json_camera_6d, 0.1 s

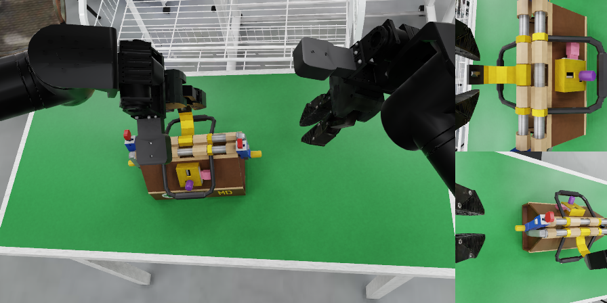R 142 -37 763, -37 39 84, 0 -91 42, 23. L -87 -89 836, 16 7 98, -99 6 15, 42. Camera 915, -16 -41 -90
{"right": {"position": [0.142, -0.037, 0.763], "rotation": [-0.929, -0.151, -0.338, -0.004, -0.908, 0.418], "gripper": 0.023}, "left": {"position": [-0.087, -0.089, 0.836], "rotation": [0.049, 0.995, -0.083, -0.986, 0.061, 0.152], "gripper": 0.042}}

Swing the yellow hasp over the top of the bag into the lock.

{"right": {"position": [0.142, -0.037, 0.763], "rotation": [-0.929, -0.151, -0.337, -0.004, -0.909, 0.418], "gripper": 0.024}, "left": {"position": [-0.087, -0.089, 0.837], "rotation": [0.047, 0.996, -0.082, -0.988, 0.059, 0.146], "gripper": 0.036}}
